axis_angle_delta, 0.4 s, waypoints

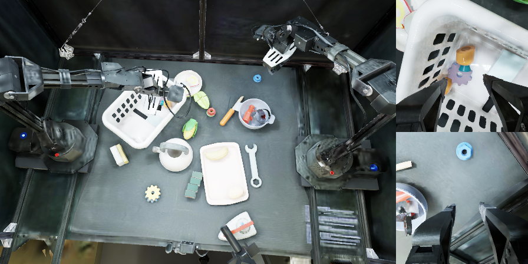R 316 -278 130, 1 0 -100, 73 -68 1, 31. L 184 140 91, 23 -19 -95, -96 9 -25, 46. Camera -249 -24 942, 34 2 -94, 6 -100 0

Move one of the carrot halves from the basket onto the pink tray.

right position: 0.0 0.0 0.0; gripper: 3.2
left position: 1.2 -0.5 -6.1; rotation: -0.12 0.19 0.97 1.1; gripper: 4.6
